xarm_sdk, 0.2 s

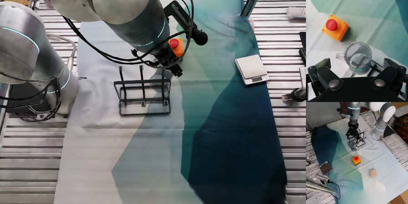R 398 55 188, 22 31 -92, 58 -81 -13, 92. Camera 363 -365 831, -2 38 -92, 100 1 -2
arm.set_servo_cartesian([398.0, 55.0, 188.4, -171.7, -21.2, 32.6])
arm.set_gripper_position(844)

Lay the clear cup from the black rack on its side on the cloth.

arm.set_servo_cartesian([382.5, 52.4, 187.0, -174.3, -24.2, 37.0])
arm.set_gripper_position(850)
